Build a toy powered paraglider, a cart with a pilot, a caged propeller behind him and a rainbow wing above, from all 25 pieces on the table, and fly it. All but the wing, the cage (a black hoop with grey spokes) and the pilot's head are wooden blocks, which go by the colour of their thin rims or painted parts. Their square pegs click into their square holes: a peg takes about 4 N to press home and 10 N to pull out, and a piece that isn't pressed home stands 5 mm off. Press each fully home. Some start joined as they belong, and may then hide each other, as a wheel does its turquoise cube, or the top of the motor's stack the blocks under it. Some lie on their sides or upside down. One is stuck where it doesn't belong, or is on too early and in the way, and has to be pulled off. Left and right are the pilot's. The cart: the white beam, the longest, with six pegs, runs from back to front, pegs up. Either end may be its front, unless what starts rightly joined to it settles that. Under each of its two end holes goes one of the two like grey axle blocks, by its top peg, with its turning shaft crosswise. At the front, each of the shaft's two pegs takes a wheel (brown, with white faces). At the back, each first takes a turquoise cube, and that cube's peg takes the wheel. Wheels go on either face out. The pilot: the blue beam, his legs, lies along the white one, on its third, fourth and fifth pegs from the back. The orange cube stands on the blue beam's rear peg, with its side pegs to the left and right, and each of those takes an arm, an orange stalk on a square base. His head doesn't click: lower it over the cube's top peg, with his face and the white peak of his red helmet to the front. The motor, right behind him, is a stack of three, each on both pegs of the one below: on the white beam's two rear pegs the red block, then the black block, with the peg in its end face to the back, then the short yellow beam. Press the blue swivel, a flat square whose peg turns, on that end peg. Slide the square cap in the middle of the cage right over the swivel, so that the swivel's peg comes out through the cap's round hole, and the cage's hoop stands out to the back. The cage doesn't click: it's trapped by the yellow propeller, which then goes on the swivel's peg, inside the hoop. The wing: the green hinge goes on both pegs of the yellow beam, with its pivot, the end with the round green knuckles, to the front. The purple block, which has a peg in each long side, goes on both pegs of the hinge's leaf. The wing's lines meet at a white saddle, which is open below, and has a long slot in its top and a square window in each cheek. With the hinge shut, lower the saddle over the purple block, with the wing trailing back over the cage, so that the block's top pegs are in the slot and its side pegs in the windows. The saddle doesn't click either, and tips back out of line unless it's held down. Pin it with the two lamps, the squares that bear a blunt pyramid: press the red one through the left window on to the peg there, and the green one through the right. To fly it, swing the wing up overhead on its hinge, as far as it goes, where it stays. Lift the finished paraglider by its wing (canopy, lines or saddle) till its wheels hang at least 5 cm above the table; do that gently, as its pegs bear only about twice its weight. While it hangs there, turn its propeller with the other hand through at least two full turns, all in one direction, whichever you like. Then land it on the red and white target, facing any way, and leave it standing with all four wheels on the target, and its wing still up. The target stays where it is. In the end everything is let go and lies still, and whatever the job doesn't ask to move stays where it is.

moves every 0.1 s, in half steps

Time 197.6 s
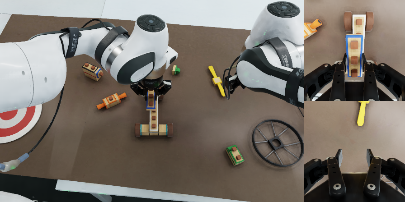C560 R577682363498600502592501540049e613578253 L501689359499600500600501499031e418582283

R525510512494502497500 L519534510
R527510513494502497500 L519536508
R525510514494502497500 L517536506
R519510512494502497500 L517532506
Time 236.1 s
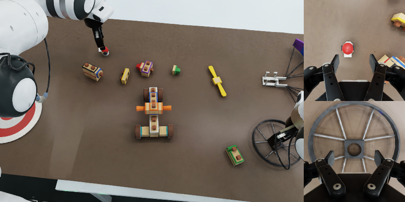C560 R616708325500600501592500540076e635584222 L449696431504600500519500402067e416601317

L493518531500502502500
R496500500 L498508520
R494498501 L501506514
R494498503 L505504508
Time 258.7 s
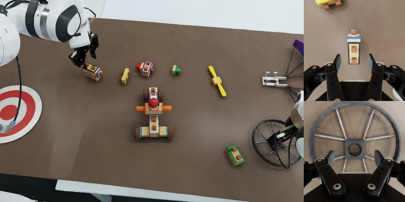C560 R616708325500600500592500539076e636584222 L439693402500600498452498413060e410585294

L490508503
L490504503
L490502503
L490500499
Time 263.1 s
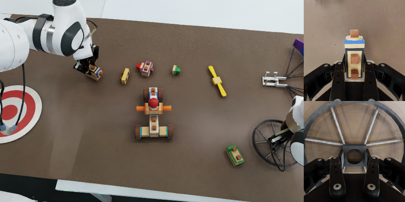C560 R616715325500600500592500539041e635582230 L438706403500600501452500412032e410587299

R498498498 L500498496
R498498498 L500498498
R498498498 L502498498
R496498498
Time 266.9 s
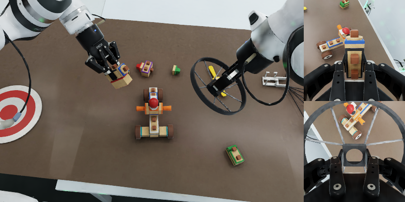C560 R544642340454589496561535571041e640583242 L475662363553567448453472416032e408583288

R424488546504494498490 L549498445484492480490
R418488546506494497490 L555500444482492478490
R408482549506494501490 L566502435479492474490
R424494546506496497490 L551504449484492480490
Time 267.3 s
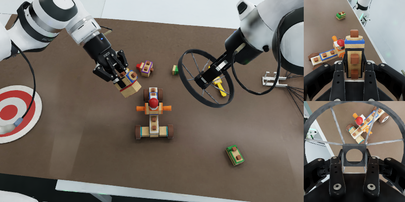C560 R536636342451587494557537574041e636582246 L482662356559558443452468418032e409582288

R418496548506496497490e407478533 L552502455486494479490
R410498549508494499490 L555496462486494479490
R401496550508494501490 L560494462484492478490
R414504547508496497490 L549496471488494481490
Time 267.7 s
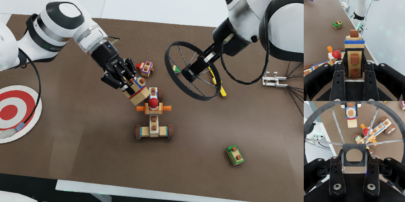C560 R526630344446584493551539576041e629580249 L490662349564547439451464421032e410582287

R416516547508498495490 L543484484492494485490
R420526544508498495490 L536472496495494488490
R422530542508500495490 L534464503497494490490
R426532542510500495490 L533462505497496490490
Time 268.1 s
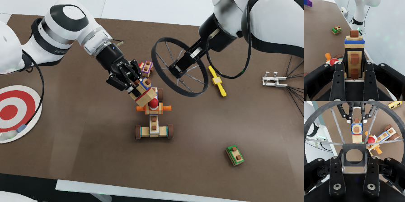C560 R519629346444583492548540578041e624579252 L494660347565544438450464421032e410582287

R434532541510502495490 L529462507497496492490
R444538538507502493490 L527466507497496492490
R451542535507502493490 L523470508497494494490
R457546532507502493490 L523472508499494494490
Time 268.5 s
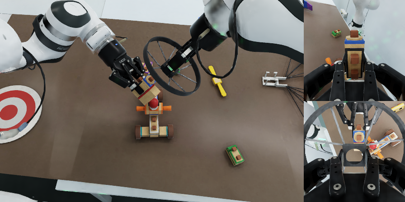C560 R513630347444582492547540579041e619579253 L497656347566543438450463422032e410582287

R459548532507504493490 L521474508499494494490
R459550530507504493490 L521472506499496494490
R461550528505504493490 L521474506499496494490
R464548526505504491490 L517478506499494494490
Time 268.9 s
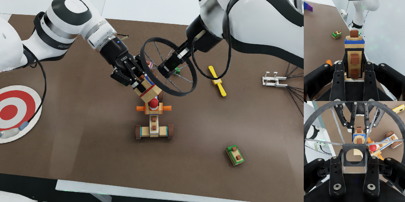C560 R511631347443582493547540579041e618579254 L499654347566543438450463422032e411582287

R468546525505504491490 L515482507499494494490
R473542527507504493490 L513486505499494494490
R473538527507504493490 L511488505499494494490
R473538527505504493490 L511488505499494494490
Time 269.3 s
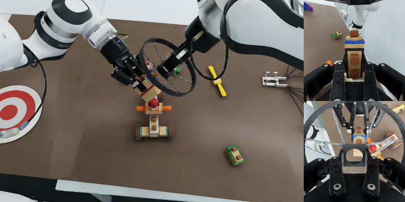C560 R511632348444582493547539579041e617578254 L499653348566542438450463422032e411582287

R474538525505504493490 L511488505499494494490
R476538521505502493490 L508490503499496494490
R482532516503502494490 L504496502
R489520509
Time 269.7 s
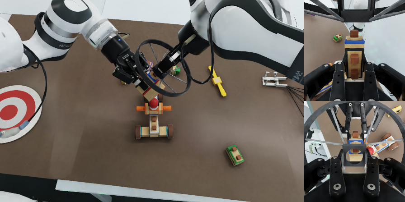C560 R508637350446584496549536579041e613578255 L501652348568540438450464421032e411582287

R496506504
R500494500
R504488498
R504490498
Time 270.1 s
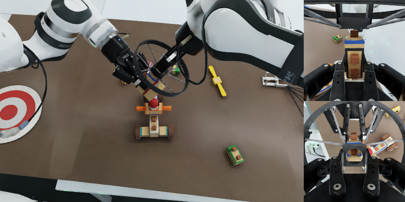C560 R507637351446584496550535579041e611578255 L501652348568540439450464421032e411582287

R506494495
R505498493
R505498493
R505498493
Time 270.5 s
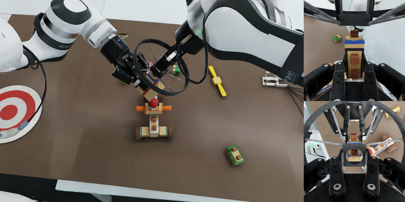C560 R507637351446584497550535579041e611578255 L500652348568540439450464421032e411582287

R505498493
R505498493
R506498495
R504498496
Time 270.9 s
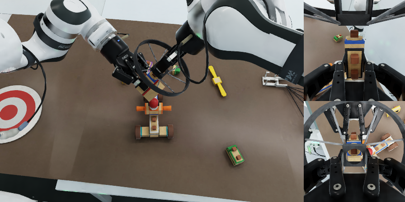C560 R507637351446584496550536579041e612578255 L500652348568540439450465421032e410582286

R504498496
R502498496
hold
hold
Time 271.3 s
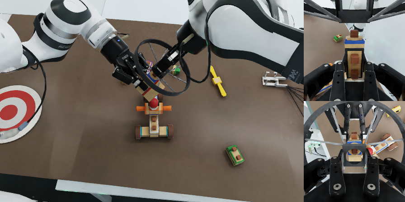C560 R508636351446584496550536579041e612578255 L500652348568540439450465421032e411582286

R500504498
R500504498
R500504498 L506492501
L510484501498502502490
L514478501
L518472500498504504490
L514474503
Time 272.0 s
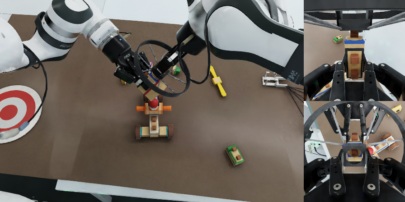C560 R508637350446584495549536579041e612578255 L502650348568541439449466421032e411582286

L510480503496502504490
L504486504496502504490
L502488502494502505490
L500490502494502505490
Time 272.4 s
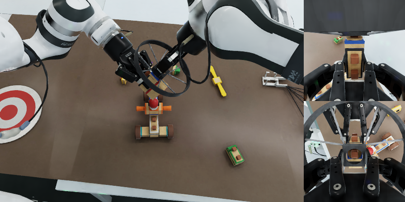C560 R508637350446584495550536579041e612578255 L503649348568541439449466421032e411582286

L500490502494502505490
L500492502
L500496502
L500500502
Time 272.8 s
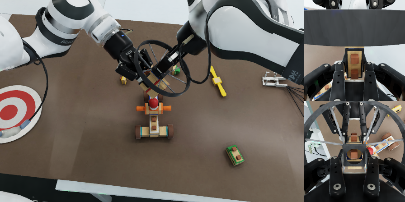C560 R508636350446584495549536579041e612578255 L503647348567541438450464422032e411582286

L500504502
L498506504
L498506504
L496506504
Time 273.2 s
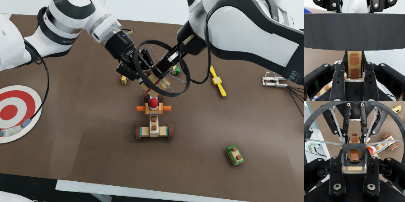C560 R508637350446584496550536579041e612578255 L504647348567540437449463422032e411583287

L496502502
hold
hold
hold
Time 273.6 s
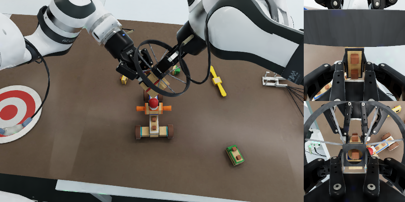C560 R508636351446584496550536579041e612578255 L503647348566541437449463422032e411583288

hold
L502498498
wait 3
L502496500
L502496500
L502494500
L502494500
L504490500
L508488499
L510484499
L510484499
L510486499
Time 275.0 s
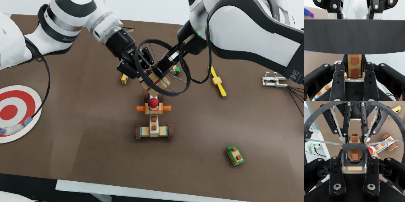C560 R508636351446584496550536579041e613578255 L504647348566541437449463422032e411583288

L508486499
R498504498 L508488499
R498504498 L508488499
R498504498 L508488499
R498504498 L508488499
R498504498 L508488501
R498502498 L506490501
